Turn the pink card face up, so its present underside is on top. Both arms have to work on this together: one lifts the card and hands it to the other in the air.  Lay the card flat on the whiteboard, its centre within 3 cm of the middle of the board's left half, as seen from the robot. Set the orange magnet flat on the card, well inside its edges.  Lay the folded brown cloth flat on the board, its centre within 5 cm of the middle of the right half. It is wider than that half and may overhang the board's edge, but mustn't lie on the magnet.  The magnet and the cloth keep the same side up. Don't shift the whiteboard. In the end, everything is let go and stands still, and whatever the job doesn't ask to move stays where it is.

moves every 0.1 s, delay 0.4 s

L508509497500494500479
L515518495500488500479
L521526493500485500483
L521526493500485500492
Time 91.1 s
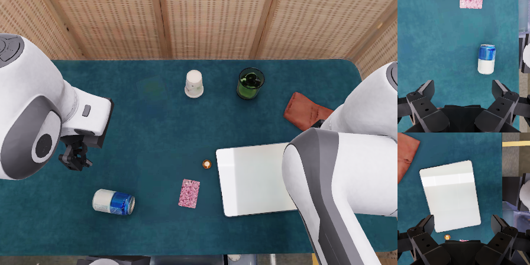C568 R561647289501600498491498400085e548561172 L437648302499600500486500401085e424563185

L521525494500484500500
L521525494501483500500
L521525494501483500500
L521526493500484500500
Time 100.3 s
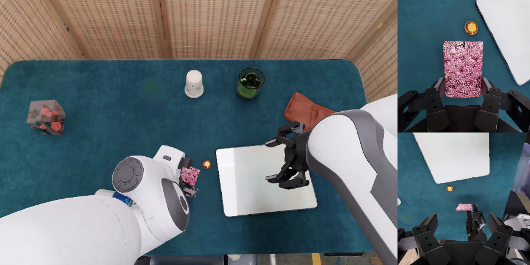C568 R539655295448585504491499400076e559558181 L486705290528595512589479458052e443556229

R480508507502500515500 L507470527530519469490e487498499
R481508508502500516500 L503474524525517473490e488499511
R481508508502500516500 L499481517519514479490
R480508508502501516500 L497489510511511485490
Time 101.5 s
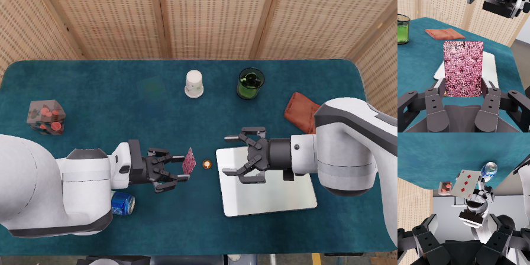C568 R513664302406532510489500401076e560555217 L488688301592537514525475406052e430557242

R481507506501500509500 L498492508507508490490
R484503505501500506500 L498494506506506492490
R492501503501500503500 L499496503503503496490
R493502502500500501500 L499497503502503496490
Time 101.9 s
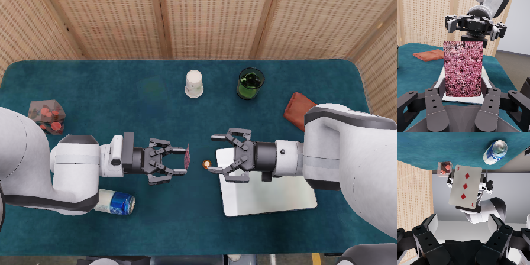C568 R504668305401510511489500401076e552559235 L488684304598518503506485401052e424561255

R492500502 L499496502503504496490
R490500502 L499496504503504495490
R492502502500500501500 L498497504503503496490
R494502502 L499497503503503496490
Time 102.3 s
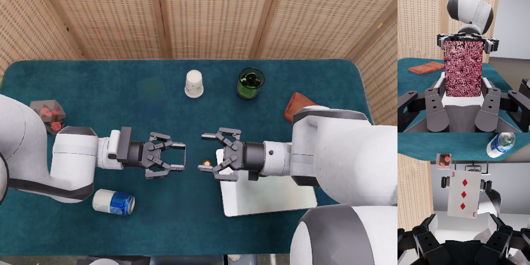C568 R498669306401502511489500401076e547563243 L488681306600509496497492400052e420565262

R493502502 L499497503503503496490
R492501502 L498497503503502496490
R495501501 L499498502
hold
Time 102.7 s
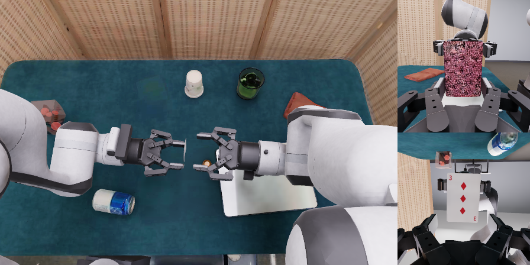C568 R495669306401501511489500401076e546563243 L488680307600504491491496400052e419567265

hold
hold
R496501501500501501500
R492501502
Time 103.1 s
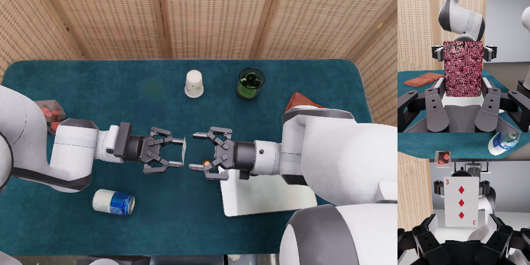C568 R493669307401500511489500401076e545563244 L487679308599500489489500401052e418569267

R490501502
R493501502
R495501503
R494501502
R491501501
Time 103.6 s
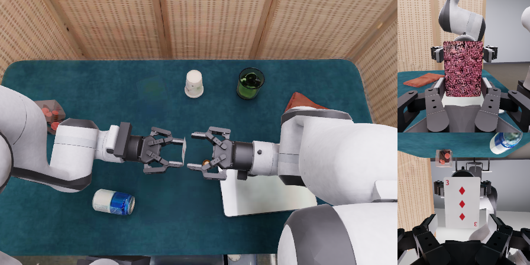C568 R491669307401499512488500401076e545564244 L487679308599500489489500401052e418569267

R494501501
R498501501500500500460
R500501501500500500460
R500501501500500500460
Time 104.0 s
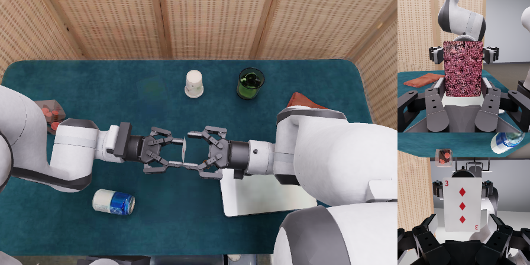C568 R488669308401499512488500401076e544564244 L487679308599500489489500401052e418569267

R499500501500500500460
R499500500500500500460
R499500500500500500460
R499500500500500500460
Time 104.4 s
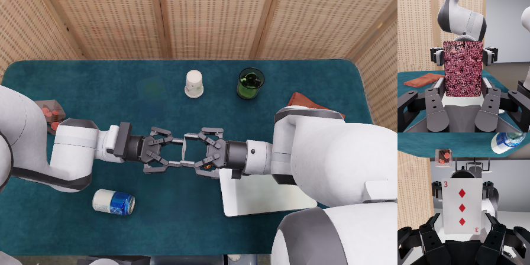C568 R487669308401500512488500401060e544564244 L487679308599500489489500401052e418569267

R499500500500500500460
hold
hold
L500500500500500500524
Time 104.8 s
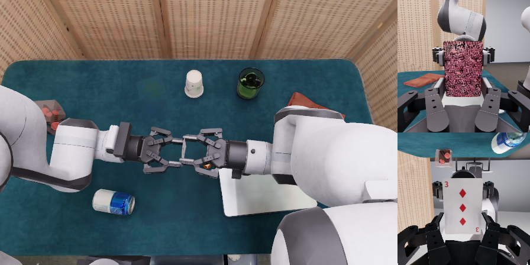C568 R488669308401500512488500401053e544564245 L487679308599500489489500401052e418569268

L500500500500500500524
L499500500500500500524
L498500500500500500516
R514503499500500497490 L490501501500500501507
R525505497500499495490 L483502502500500502500
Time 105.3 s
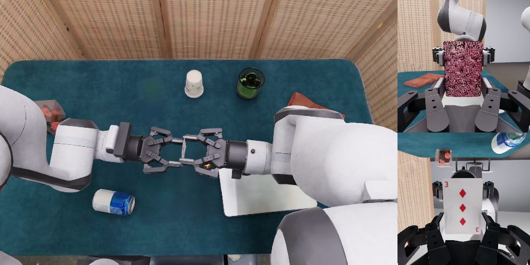C568 R487669308401500512488500401053e544564244 L487679308599500489489500401056e418569268

R528509495500498488490 L483504503500500507500
R521513494499498483490 L489506502501501511500
R512515494499497480490 L498507500502501514500
R512515494500497481490 L500507499501500514500
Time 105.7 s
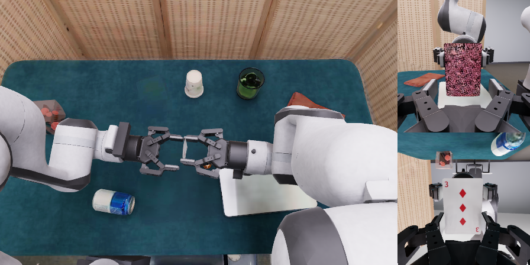C568 R490671308401502512488500401053e544563243 L485679308599501489489500401076e418569267

R515517495500498481490 L500508499501499514500
R515515495499498481490 L500507500502500513500
R513514494499497481490 L501507500501500513500
R513514496500497481490 L500508500501500513500
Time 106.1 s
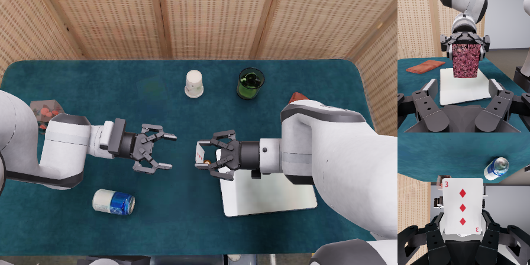C568 R498677306404526509491502400053e549559235 L481682309598516488488500401076e419565262

R514516495500498481490 L499507500502500514468
R514515495499498481490 L499507500501500514468
R513514495499498481490 L500507500501500514473
R513514496500498481490 L500507500502500513482
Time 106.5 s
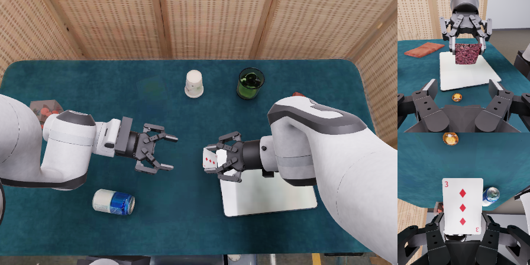C568 R505683304415552506495504400053e551557228 L482686309593535489489500401076e424561254

R514515495500498480490 L499507500502500513491
R515515495499498480490 L498507499501500513500
R515514496499497481490 L499507500501500514500
R515514495499497481490 L499507500501500514500
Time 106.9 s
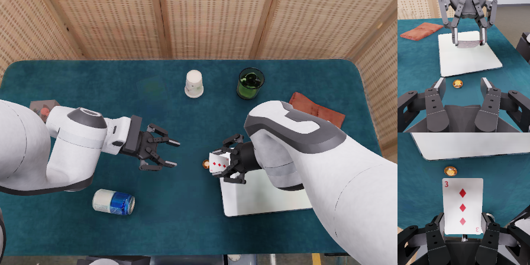C568 R511690303433574504499504400053e552556223 L482689310584553490488500401048e428558248

R516515495499498480490 L499506500502500514500
R515516496500498480490 L498507500502500513500
R516517497500498480490 L498507500501500513500
R518518497499498480490 L499507500501500513500
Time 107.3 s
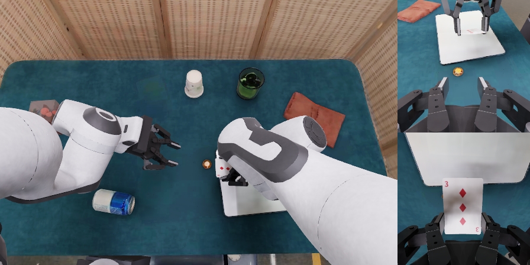C568 R517696301456590501504503400053e550555222 L482692310573568491488500401044e432557243

R516523497499498482490 L498506501502500514500
R514528498500499484490 L498506501502500514500
R508530499501499491490 L498506500501500514500
R503527501 L498507501501500513500
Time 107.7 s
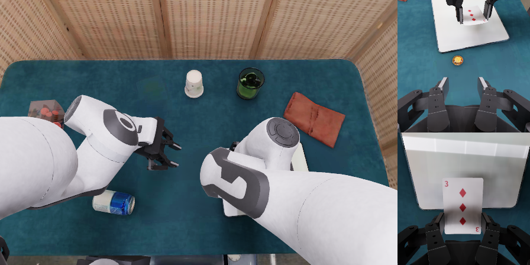C568 R523703299483599500508501400053e547556225 L481696310558581493488500401044e434556240

R500517502 L498508501502500513500
R500512502 L498508501502499514500
R500505501500500500520 L498507501501499514500
R500502501499500500520 L498507502501500514500
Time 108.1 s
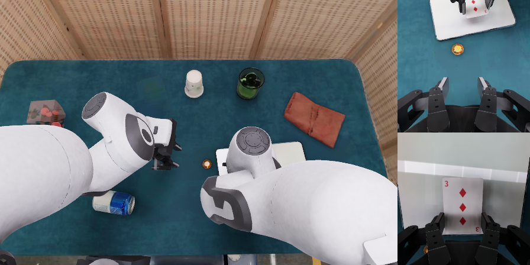C568 R528714298501600500510500400053e542559234 L481698311542591495488500401044e436556239

R500500500499500500520 L497508503502500514500
R500499500500500500513 L498508503502500514500
R501494500500500500505 L498508502502500514500
R501489500 L498508504502500514500
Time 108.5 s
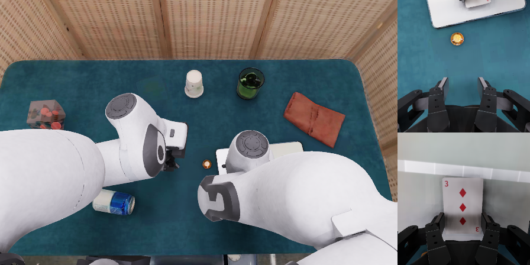C568 R527718298500600500510500400056e539561238 L481701311524597497488499401044e438557240

R501490499 L498505503501499508500
R500492499 L499501502
R500494498 L497499501
R500492499 L498499500
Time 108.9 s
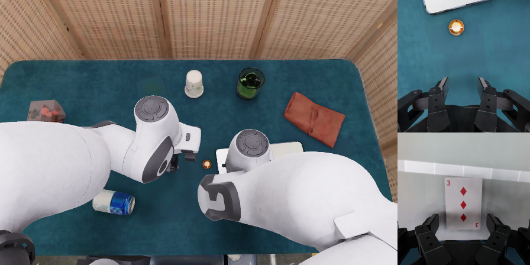C568 R527717299500600500509500400072e539561238 L480705311504600499488500401044e438558244

R501491499 L499498500
R502493499 L499498500
R501493499
R501493499
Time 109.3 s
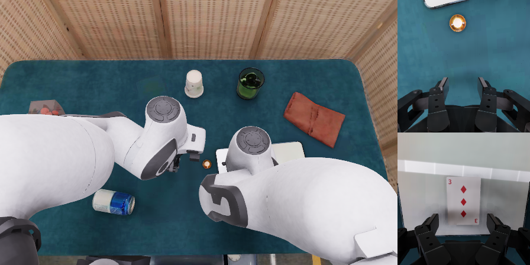C568 R527713299500600500509500400072e542559234 L480706312500600499489499401044e438559247

R501496499
hold
hold
hold
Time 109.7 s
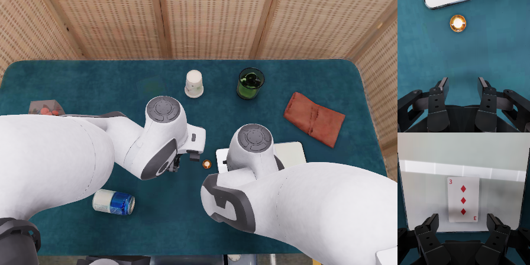C568 R527710299500600500509500400072e544558231 L480706312500600499489499401044e438559246

hold
R512500506500501500473 L504502500
R523499512500501500473 L508503500
R532498518500501500476 L513505500
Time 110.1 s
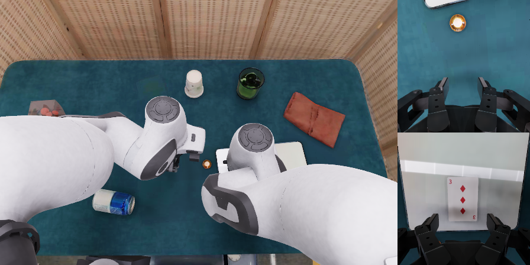C568 R527710298500600499509499400072e544558230 L480705312500600500489499401044e438558246

R530498517500502500485 L514507501
R528499516500502500494 L514507501
R529499516 L514507502
R530499517499501500500 L514506502
